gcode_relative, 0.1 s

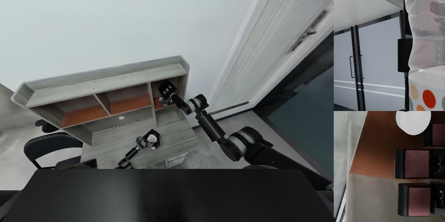R 729 -15 632, 20 56 -80, 94 -35 -1, 12, tips -23 94 157, -24 129 157, -39 117 105, -36 136 81. L 404 59 487, 3 -58 81, -33 76 56, 0, tips -19 -101 153, -24 -94 117, -32 -109 91, -30 -130 68. Base. Camera 113 0 1265, 61 1 -79, 0 -100 -1

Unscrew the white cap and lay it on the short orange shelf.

T1 G91 G1 X-0.1 Y-0.1 Z-1.0 A0.0 B0.0 C0.0 S20.6
T1 M100 (middle) -2.0 13.1 11.5
T1 M100 (ring) -1.5 13.0 10.8
